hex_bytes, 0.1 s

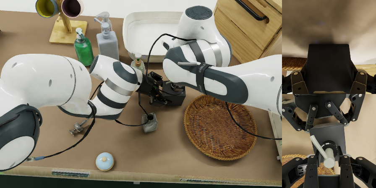R 164 743 491, 0 100 1, 13 -1 99, 34. L 145 817 492, 81 59 3, -4 0 100, 71. Camera 851, 3 86 52, 100 -4 0

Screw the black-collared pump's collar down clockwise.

8017FF80F8008019DCFFF800800800800800800A7A
